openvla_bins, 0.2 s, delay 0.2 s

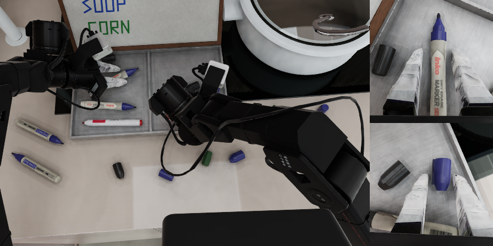R 63 -65 730, 25 -42 87, 94 32 -11, 30. L -157 -113 746, 65 -11 75, 48 82 -30, 33. Camera 684, 0 -35 -94

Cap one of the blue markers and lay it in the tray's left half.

128 128 128 128 128 129 0 128 128 128 129 128 128 0
